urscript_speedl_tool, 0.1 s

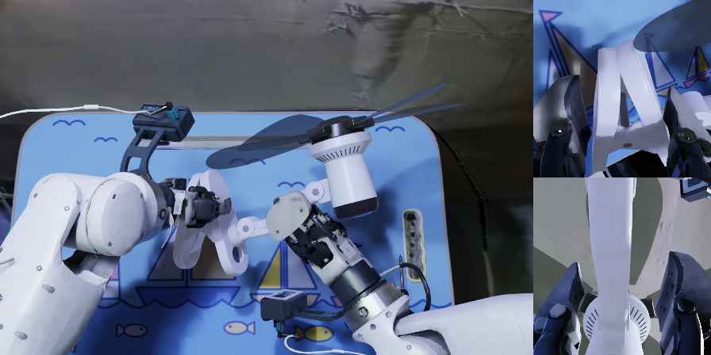R 29 959 288, -60 -2 80, -41 -85 -33, 59. L -78 999 299, 43 85 31, 90 -39 -21, 58. Camera 1148, 0 95 32, 100 0 0

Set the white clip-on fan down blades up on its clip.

speedl(in_tool([-0.008, -0.007, -0.116, 0.03, 0.02, 0.01]), a=5) # right
rq_move(133) # right
speedl(in_tool([0.000, 0.000, 0.000, 0.00, 0.00, 0.00]), a=5) # left
rq_move(219) # left
